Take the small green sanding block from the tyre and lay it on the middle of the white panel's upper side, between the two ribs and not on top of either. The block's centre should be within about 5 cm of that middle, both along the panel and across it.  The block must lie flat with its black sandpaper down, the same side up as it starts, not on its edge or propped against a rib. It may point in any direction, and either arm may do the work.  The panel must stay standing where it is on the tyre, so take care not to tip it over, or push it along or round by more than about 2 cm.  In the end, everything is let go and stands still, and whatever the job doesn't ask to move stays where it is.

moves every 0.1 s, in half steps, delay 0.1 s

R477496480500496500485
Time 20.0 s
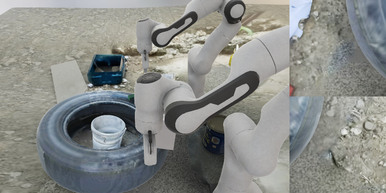C531 R506648571504600500496500600079e618558574 L509645395500600498497502600079e624559400

R455492462501492502485
R443492451501490502500
R438496429498488501506
R438502417497488499500
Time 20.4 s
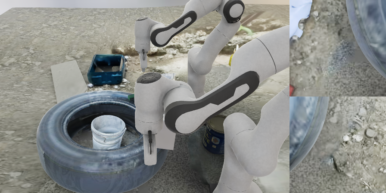C531 R501645566501600501492499600063e614557574 L509645395500600498497502600078e624559400

R445506417497490499500
R453508410497490499500
R461508409497492499500
R469508413497492499500
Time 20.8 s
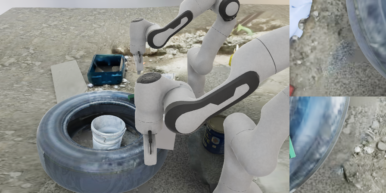C531 R494645555500600501485499599063e607555574 L509645395500600498497502600078e624559400

R477508434
R484510442
R490510449
R493510452497500499500
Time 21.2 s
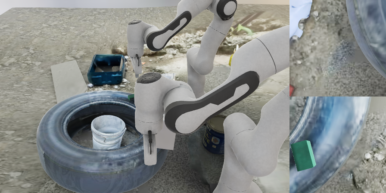C531 R492645547499600501482499598063e603554573 L509645395500600498497502600078e624559400

R494508454
R494508460
R495508464497500499500
R494508466
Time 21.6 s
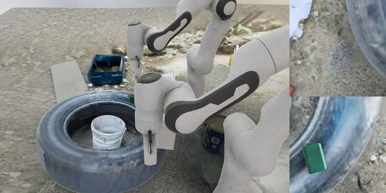C531 R492645542499600502481498598063e601554572 L509645395500600498497502600078e624559400

R494510466
R494510466
R495510470497500497500
R497508476
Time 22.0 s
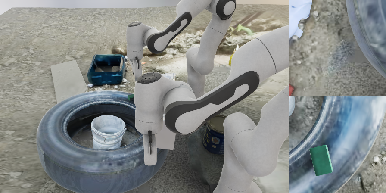C531 R492645539499600502480498598063e600553572 L509645395500600498497502600078e624559400

R497508482
R497508484
R498506486
R498506486
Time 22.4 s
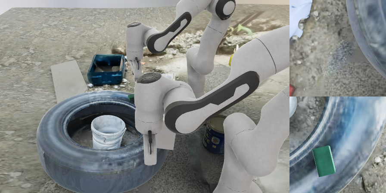C531 R492646538499600501480499598063e600553572 L509645395500600498497502600078e624559400

R496506489
R498506492
R497504497
hold
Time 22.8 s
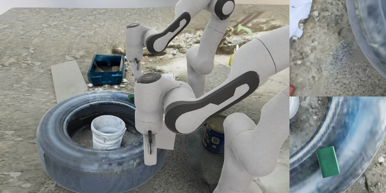C531 R491646537501600500480500598063e598553572 L509645395500600498497502600078e624559400

hold
hold
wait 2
R493526492501488502500
R484552482501476502500
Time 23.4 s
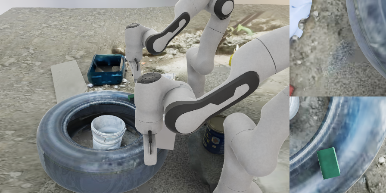C531 R491647536500600500480500598063e596553571 L509645395500600498497502600078e624559400

R483562480500472500500
R486582483501466497500
R486590490501464497500
R490582495502466499500
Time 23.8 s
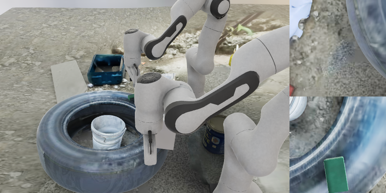C531 R488656532500600499468501595063e590552570 L509645395500600498497502600078e624559400

R494578500502474499500
R497568505504482501500
R500558506504488501500
R502548508504490501500
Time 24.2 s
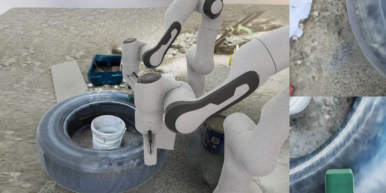C531 R487666531501600498461502592063e581553568 L509645395500600498497502600078e624559400

R502540508505490503500
R502532508505490503500
R505524509505492503500
R505522509503492501500
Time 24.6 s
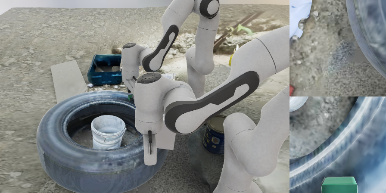C531 R486671531501600498460502592063e577553567 L509645395500600498497502600078e624559400

R505522511503492501500
R505524511503492503500
R505526511504492501500
R505520511504492501495
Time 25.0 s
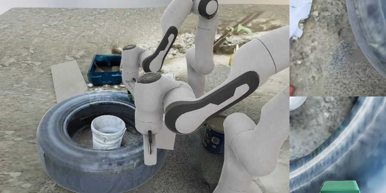C531 R486673531501600498460502592063e576553567 L509645395500600498497502600078e624559400

R505514511504492501495
R504508511505492503491
R504506511503492503491
R504506511503494503495
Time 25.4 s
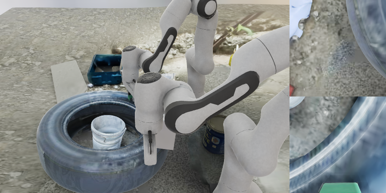C531 R486674531501600499459501591039e574553567 L509645395500600498497502600078e624559400

R505504509503494501491
R505502509503496501491
R502500506503498501491
R502500506500500500491
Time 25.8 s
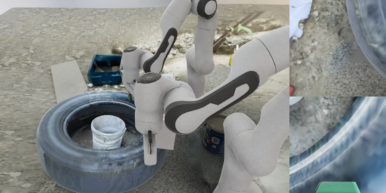C531 R487675531500600500457500590034e574553567 L509645395500600498497502600078e624559400

R501498504500500500491
R501496504500500500491
R499496503500500500495
R499496503500500500495
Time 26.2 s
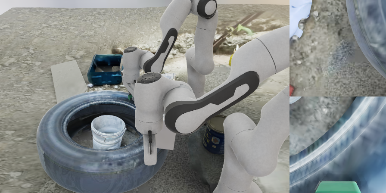C531 R487675532500600500457500590028e575553567 L509645395500600498497502600078e624559400

R499496503500502500495
R499496503500502500506
R501496502
hold
hold
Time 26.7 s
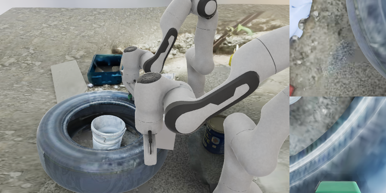C531 R487675532500600500457500590028e575553567 L509645395500600498497502600078e624559400

hold
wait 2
R504456499
R503410497
R506368492
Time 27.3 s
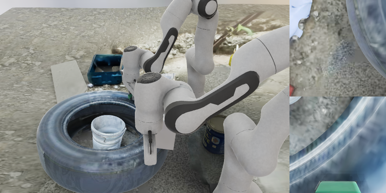C531 R487672532500600501457499590029e579553568 L509645395500600498497502600078e624559400

R505340484
R515334474
R522338464
R530348449
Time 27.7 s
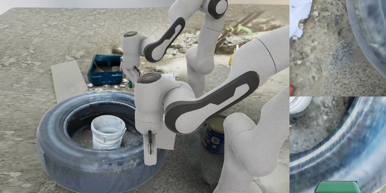C531 R488649532499600502458498591029e592553570 L509645395500600498497502600078e624559400

R537354436
R545366421
R552374411
R562392397
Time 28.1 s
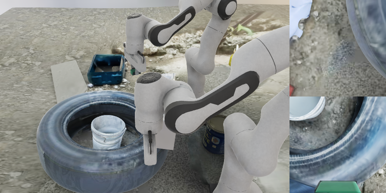C531 R494628525498600502457498590029e602554573 L509645395500600498497502600078e624559400

R569406386497504497500
R567434387496504495500
R565456392496504495500
R559472400496502495500
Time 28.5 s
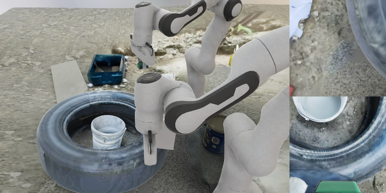C531 R504616510497600501458498591029e607555573 L509645395500600498497502600078e624559400

R540484427496502495500
R541496429498502494500
R545504423498502492500
R554510410498502492500
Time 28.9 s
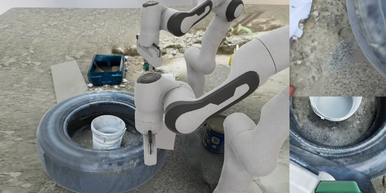C531 R510616502497600501458497591029e608555573 L509645395500600498497502600078e624559400

R543508424496502493500
R541518422496502495500
R540528419496502495500
R540536414496502495500
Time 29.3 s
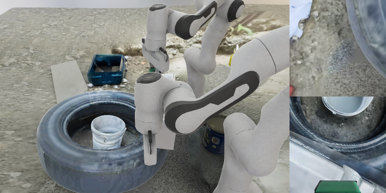C531 R517618494498600502458497591029e608555572 L509645395500600498497502600078e624559400

R532534423494502495500
R527536431494502495500
R521536441494502495500
R519538448494502495500
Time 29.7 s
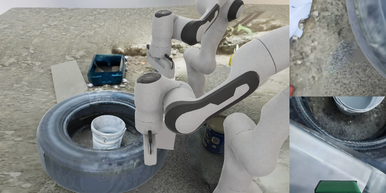C531 R522622486498600503458497591029e606555571 L509645395500600498497502600078e624559400

R521536452494502495500
R520532456494502495500
R517528459494502495500
R515524462492502496500
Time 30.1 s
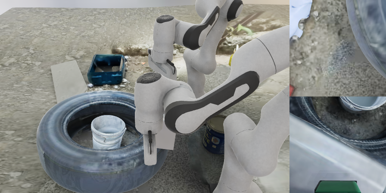C531 R524626483498600503458497591029e605554570 L509645395500600498497502600078e624559400

R516524464492502496500
R516522464493502498500
R516522464495502497500
R515518466495500497500
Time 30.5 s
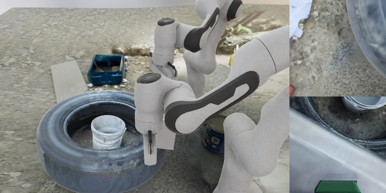C531 R525628481498600502459497591029e604554569 L509645395500600498497502600078e624559400

R512514471494500495500
R509512474494502495500
R507510475494502495500
R507510475495502497500
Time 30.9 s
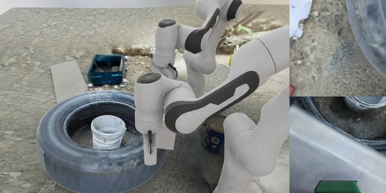C531 R525629481499600503458497591029e603554569 L509645395500600498497502600078e624559400

R507508475495502497500
R508508479
R505504484
R503502491
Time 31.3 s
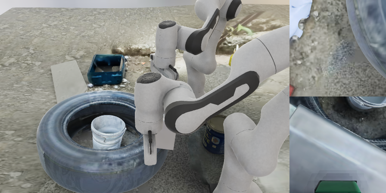C531 R526630478499600501459499591029e602554568 L509645395500600498497502600078e624559400

R501498496
R499496498
R497494499
R497494499
R498496501
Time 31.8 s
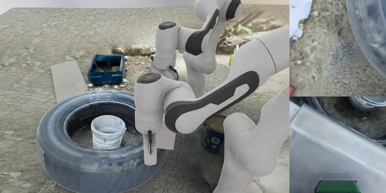C531 R526630478500600500459500591029e602554568 L509645395500600498497502600078e624559400

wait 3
R501506502
R501512502
R501514502
R501520502
R501524502
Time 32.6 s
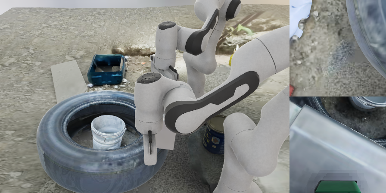C531 R526631477500600500459500591029e601554568 L509645395500600498497502600078e624559400

R499526503
R499528504
R499530504
R500528506
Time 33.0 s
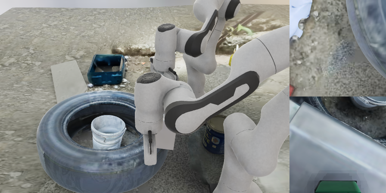C531 R526633477501600500459500591029e600554567 L509645395500600498497502600078e624559400

R502528506
R500500500500500500500
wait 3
R500500500500500500523
R500500500500500500523
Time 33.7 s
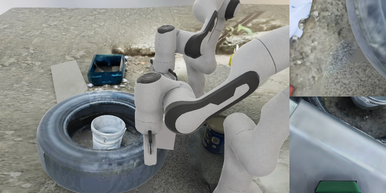C531 R526634477501600500459500591035e600553567 L509645395500600498497502600078e624559400

R500500500500500500515
hold
hold
hold
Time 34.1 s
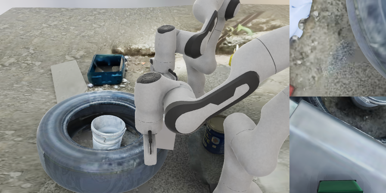C531 R526634477501600500459500591048e600553567 L509645395500600498497502600078e624559400

hold
hold
R500458500500500500526
R500416500500500500526
R521378512500500500517
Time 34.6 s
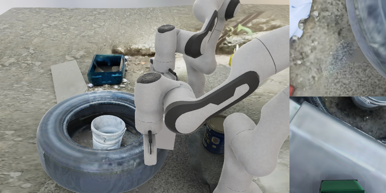C531 R526631476501600500459500591076e601554568 L509645395500600498497502600078e624559400

R539354525
R538388528
R529430527
R517472520
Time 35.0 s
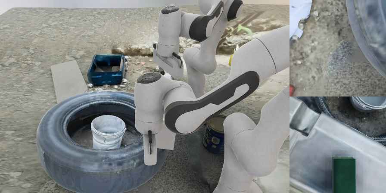C531 R530613477500600499459501591076e605554570 L509645395500600498497502600078e624559400

R507496517
R502504514
R502504514
R501504510
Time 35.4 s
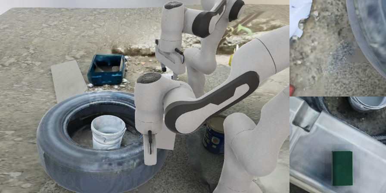C531 R531612478500600500460500592076e607555571 L509645395500600498497502600078e624559400

R502504508
R505502503
R504502501
hold
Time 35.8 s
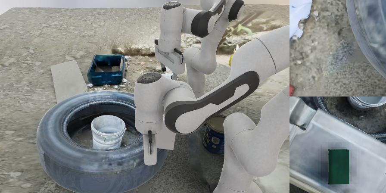C531 R531613479501600500460500591076e607555571 L509645395500600498497502600078e624559400

hold
hold
hold
hold
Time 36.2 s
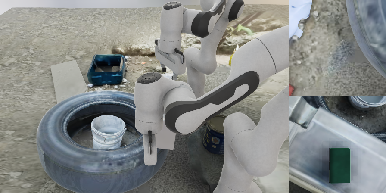C531 R531613479501600500459500591076e607555572 L509645395500600498497502600078e624559400

hold
hold
hold
hold
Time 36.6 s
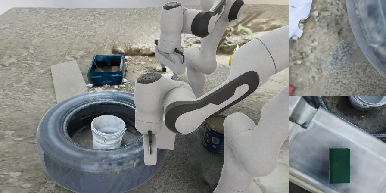C531 R531613479501600500459500591076e607555572 L509645395500600498497502600078e624559400

hold
hold
hold
hold
